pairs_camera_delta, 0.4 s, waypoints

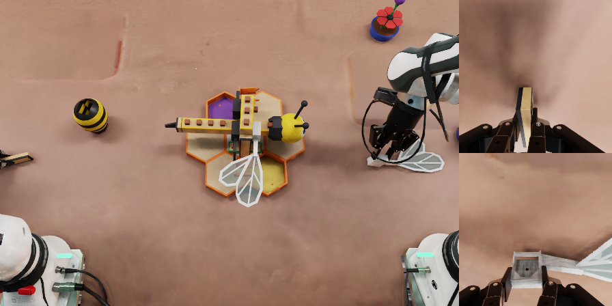R 432 9 1058, -22 79 58, 97 13 19, 39. L -651 21 1095, 51 17 84, -25 -91 34, 16. Camera 1042, -2 -36 -93

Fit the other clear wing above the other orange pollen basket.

R: position x=-10 y=-12 z=-35 rotation rx=+1.1 ry=-0.2 rz=+1.1 grip=-39 | L: position x=+11 y=-13 z=-32 rotation rx=+0.0 ry=+1.1 rz=+0.7 grip=-16
